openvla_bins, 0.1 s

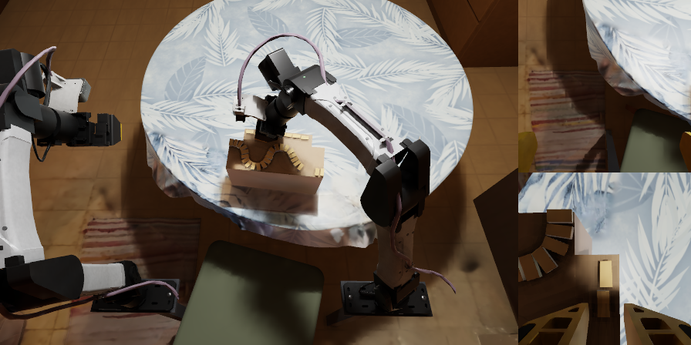R 2 -112 809, -42 25 87, 12 -94 32, 22. L -357 -82 669, 5 1 100, 100 -2 -5, 93. Camera 841, -2 -49 -87

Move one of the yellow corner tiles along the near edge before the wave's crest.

135 134 121 127 130 127 63 128 128 128 128 128 128 255
